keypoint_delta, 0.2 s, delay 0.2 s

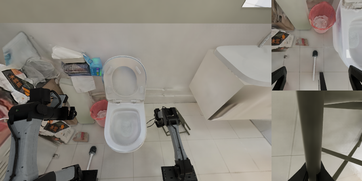R 296 1114 499, 35 94 1, 89 -33 30, 9. L -389 550 313, -3 88 47, 100 1 5, 98. Camera 1250, 1 74 67, 100 -1 0

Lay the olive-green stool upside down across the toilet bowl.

R562393505446505483434521473 L500500500
